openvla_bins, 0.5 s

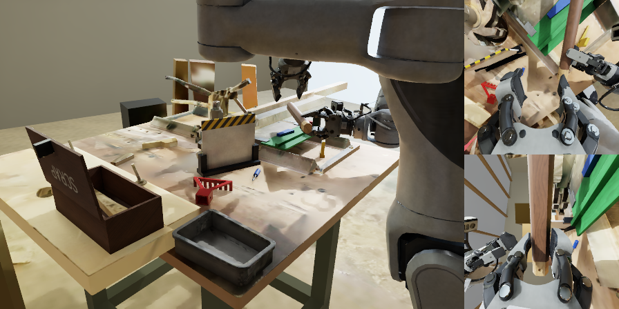R 218 -101 1054, -95 -12 30, 0 93 37, 32. L 156 -167 972, -5 68 73, 99 -6 12, 55. Camera 427, 0 -93 -37

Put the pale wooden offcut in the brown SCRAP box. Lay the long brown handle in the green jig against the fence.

128 128 128 128 128 128 0 150 116 170 129 138 132 117
